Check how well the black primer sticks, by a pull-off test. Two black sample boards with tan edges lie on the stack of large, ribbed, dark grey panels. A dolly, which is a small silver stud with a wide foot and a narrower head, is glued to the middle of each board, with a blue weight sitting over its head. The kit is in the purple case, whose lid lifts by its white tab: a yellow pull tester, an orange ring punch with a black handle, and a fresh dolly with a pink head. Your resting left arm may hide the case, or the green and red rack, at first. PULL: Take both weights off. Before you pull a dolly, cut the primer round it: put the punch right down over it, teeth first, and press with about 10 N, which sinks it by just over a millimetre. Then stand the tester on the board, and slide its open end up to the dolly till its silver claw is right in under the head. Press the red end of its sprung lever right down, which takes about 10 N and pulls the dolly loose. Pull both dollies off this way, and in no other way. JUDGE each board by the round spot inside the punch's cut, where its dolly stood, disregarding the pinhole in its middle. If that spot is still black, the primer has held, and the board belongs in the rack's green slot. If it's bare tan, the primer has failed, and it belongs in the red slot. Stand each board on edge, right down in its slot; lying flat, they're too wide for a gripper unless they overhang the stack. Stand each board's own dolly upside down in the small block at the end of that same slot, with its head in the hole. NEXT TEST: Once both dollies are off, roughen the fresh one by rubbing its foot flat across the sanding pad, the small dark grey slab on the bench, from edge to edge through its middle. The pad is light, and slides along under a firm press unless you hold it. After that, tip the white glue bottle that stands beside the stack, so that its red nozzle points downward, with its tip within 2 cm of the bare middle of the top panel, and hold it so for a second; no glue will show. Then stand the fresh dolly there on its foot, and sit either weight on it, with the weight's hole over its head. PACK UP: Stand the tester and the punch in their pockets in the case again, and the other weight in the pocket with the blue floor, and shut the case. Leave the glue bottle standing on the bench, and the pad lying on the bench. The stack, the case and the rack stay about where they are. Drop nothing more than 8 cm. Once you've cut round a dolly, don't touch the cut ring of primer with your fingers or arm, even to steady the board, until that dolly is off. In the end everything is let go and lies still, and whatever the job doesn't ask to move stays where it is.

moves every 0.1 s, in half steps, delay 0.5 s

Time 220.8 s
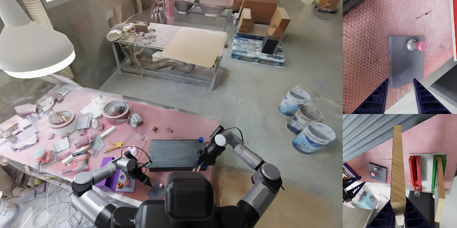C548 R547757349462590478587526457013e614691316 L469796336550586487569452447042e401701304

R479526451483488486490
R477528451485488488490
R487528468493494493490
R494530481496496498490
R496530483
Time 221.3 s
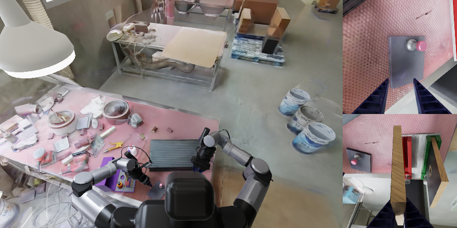C548 R542759338475589462593511464013e606693323 L469796336550586487569452447042e401701304

R495526487498500500490e496500504
R495520489498500498490e494496503
R499514492
R497512494498498500490
R497512494
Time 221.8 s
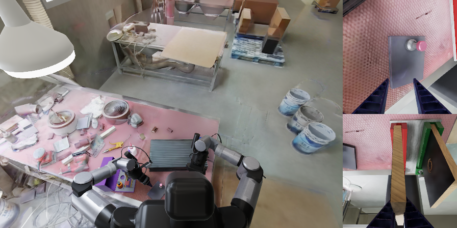C548 R539767330483587455595503469013e600697326 L469796336550586487569452447042e401701304

R499512494
R499512494
R499510492
R499504494
hold
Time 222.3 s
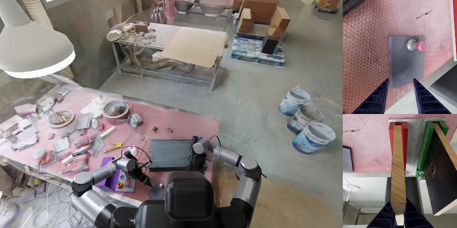C548 R538771328484587453595501470013e599698326 L469796336550586487569452447042e401701304

hold
hold
R498506498498500498490
R498510498
R500512498
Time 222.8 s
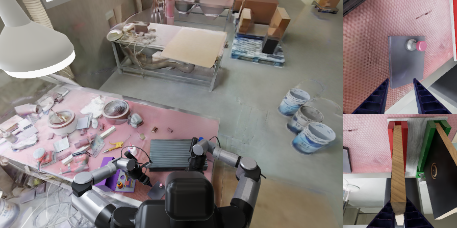C548 R538773327484587453595501470013e599699326 L469796336550586487569452447042e401701304

R500512500
R498514498
R498512500
R500512500
R500514500
R500514498
R500512498
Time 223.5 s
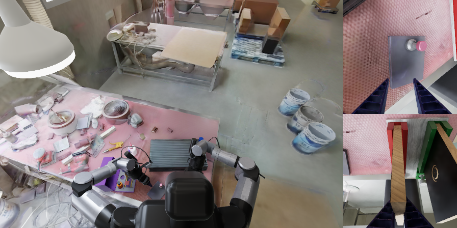C548 R538776327485587453595500470013e598701326 L469796336550586487569452447042e401701304

R500512500
R500512500
R500512498
R500514498
R500514500
